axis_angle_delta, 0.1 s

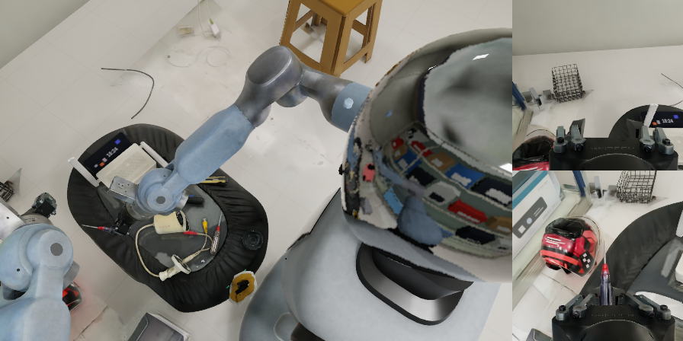R 565 170 51, 45 42 -79, 45 -87 -21, 17. L 625 243 298, 74 -9 -67, -13 -99 0, 60. Camera 78 179 1030, 25 -35 -90, -81 -58 0

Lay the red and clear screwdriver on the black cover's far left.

right position: 0.4 0.2 -1.3; rotation: -0.92 0.09 0.39 0.5; gripper: 0.2
left position: 0.0 0.0 0.0; rotation: -0.21 0.48 -0.85 0.1; gripper: 6.0
